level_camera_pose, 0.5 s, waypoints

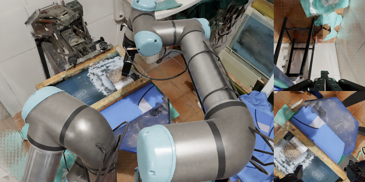R -41 796 701, -22 98 1, -16 -2 -99, 88. L -292 1098 568, -46 62 64, -81 0 -59, 1. Camera 1081, 0 81 59, 100 0 0
R490699425478598501484498401088 L427774392454562564419500441001

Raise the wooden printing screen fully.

R492693420475597507475500403087 L427774392454562564419500441000
